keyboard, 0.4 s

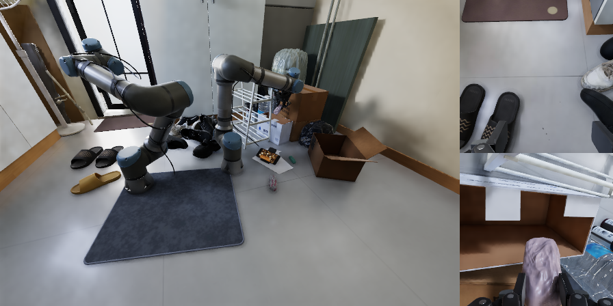R 402 423 1340, -6 88 48, -62 -40 67, 37. L -693 275 1063, -17 87 46, 95 3 30, 88. Camera 700, 0 54 84, 100 0 0

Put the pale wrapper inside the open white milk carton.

R> d4 f86 k4 j5 x37
